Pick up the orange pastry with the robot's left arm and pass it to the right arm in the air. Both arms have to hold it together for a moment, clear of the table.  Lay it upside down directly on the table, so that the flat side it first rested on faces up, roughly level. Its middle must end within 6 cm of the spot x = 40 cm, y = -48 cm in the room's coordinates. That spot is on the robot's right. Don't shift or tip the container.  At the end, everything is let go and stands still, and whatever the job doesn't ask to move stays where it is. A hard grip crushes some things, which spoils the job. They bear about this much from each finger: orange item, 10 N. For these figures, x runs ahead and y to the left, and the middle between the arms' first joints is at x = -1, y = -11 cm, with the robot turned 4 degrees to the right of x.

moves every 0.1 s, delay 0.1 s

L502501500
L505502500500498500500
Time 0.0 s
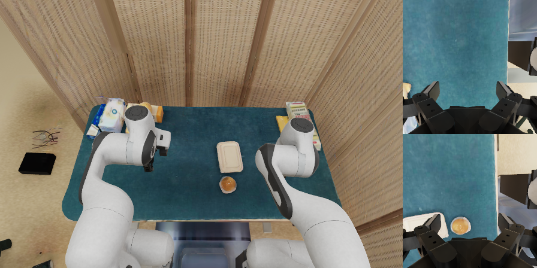C557 R582739356501600498493498400085e574653239 L456735366500600503495503400085e450653246

L518509501500494500500
L530515502500491500500
L546526502500488500500
L554531503500485500500
L561536503500483500500
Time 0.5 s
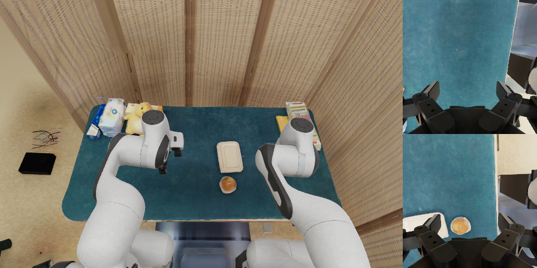C557 R582739356501600498493498400085e574653239 L471743366499600502510503401085e452651250

L562537504500482499500
L562538504500483499500
L562537504499483500500
L563537504499483500500
L563537505500483500500
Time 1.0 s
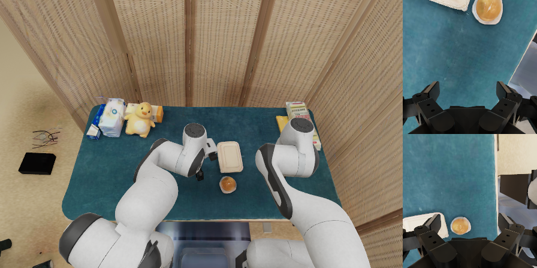C557 R582739356501600498493498400085e574653239 L503762367499600501542502409085e459647269

L561538505500483500500
L561538505500482500500
L558537506500482500500
L553538506500483500500
L538535505500484500500
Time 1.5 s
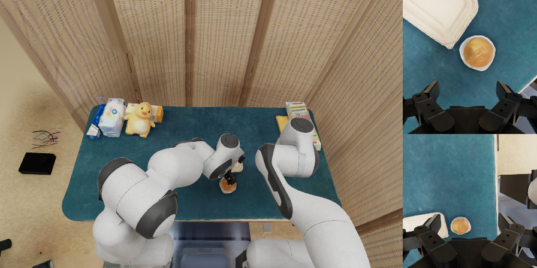C557 R582739356501600498493498400085e574653239 L534782368499600500569500427085e466649301

L527533504500484500500
L511524503501486501500
L506518502501489500500
L501509502500494500500
L499505502500497500500
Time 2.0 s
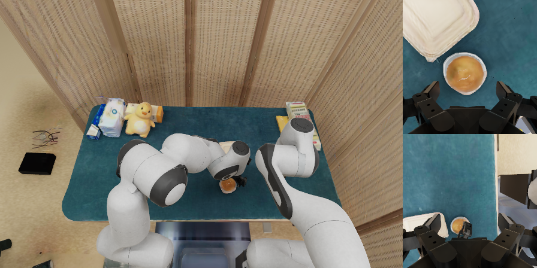C557 R582739356501600498493498400085e574653239 L544795368499600500584500446085e471656319

L500502501
hold
hold
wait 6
L499504501
L499507502
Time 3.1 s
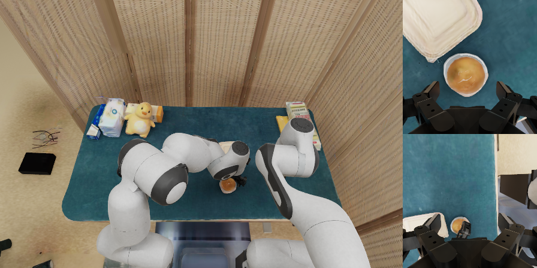C557 R582739356501600498493498400085e574653239 L544796369499600500585501448085e472657320

L498518502
L498525502
L499527501
L501523502
L501510502501500500482
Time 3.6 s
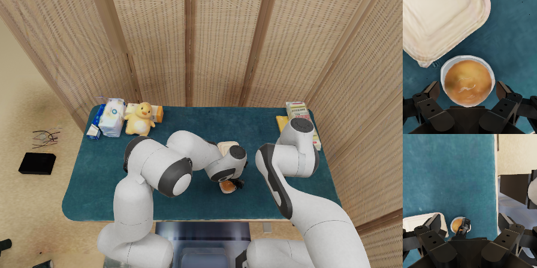C557 R582739356501600498493498400085e574653239 L543807369499600499585500448085e474661326

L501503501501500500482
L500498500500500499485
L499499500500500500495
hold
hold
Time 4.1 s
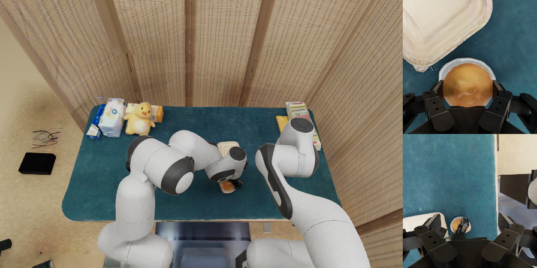C557 R582739356501600498493498400085e575652240 L543809370500600500585500448067e475663327

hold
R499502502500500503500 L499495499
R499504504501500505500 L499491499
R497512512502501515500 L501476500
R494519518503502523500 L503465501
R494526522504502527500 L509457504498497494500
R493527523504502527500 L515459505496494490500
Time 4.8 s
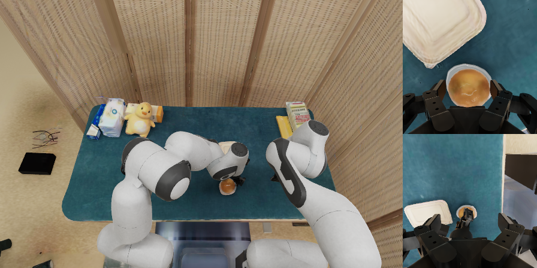C557 R581744361476597502491499400085e579650246 L545798371501600500586500449067e472658322

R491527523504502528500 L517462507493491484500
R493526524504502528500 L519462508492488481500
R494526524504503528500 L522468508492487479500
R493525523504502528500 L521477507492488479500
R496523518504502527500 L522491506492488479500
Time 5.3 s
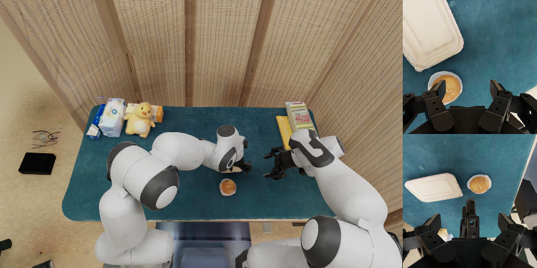C557 R577758371432573510486500401085e587646271 L555779376531595492590468469067e465654316

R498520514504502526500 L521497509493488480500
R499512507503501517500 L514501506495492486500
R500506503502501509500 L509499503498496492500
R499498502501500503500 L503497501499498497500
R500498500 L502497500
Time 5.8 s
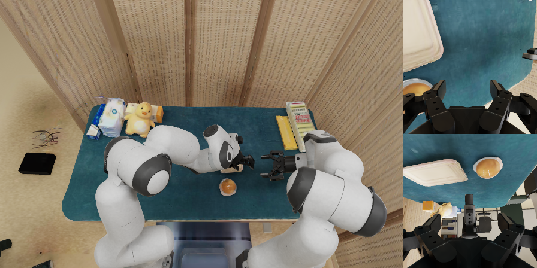C557 R576765375413548514483499401085e586649298 L562778378554583490582445486067e460657324

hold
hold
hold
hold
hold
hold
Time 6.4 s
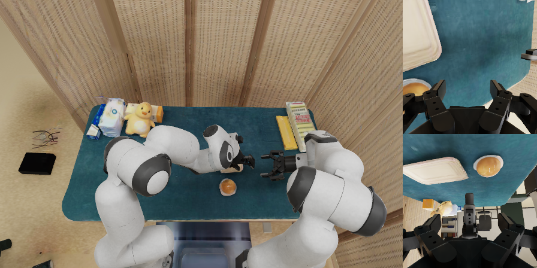C557 R576765375413547514484500401085e586649298 L562778378555583490582444487067e460657324

hold
hold
L493506495503507505518
L486511490506513510518
L474521483510520519515
L468527479513526523506
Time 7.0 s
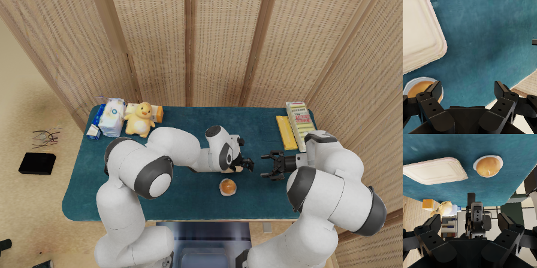C557 R576765375413547514484500401085e586649298 L558781375545588488584453471082e462656322

L466531477514527525500
L468530481514527524500
L479522491511521520500
L491514499509515515500
L499506505505507507500
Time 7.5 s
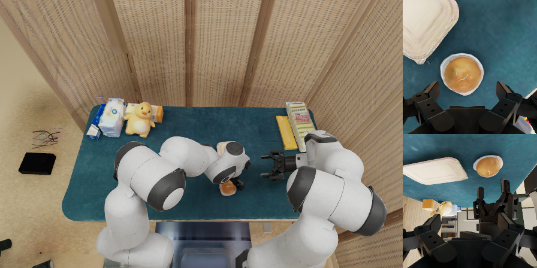C557 R576765375413547514484500401085e586649298 L544795365504600498570496428085e470654316

L500503503
L500500502
hold
hold
hold
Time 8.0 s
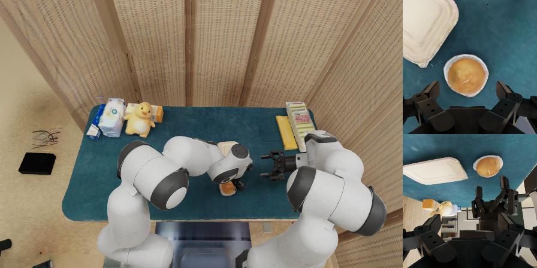C557 R576765375413547514484500401085e586649298 L544796366500600500567500426085e472656317

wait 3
L499504501
L498508501
L498519501
L499528501
L500529501
L501524502
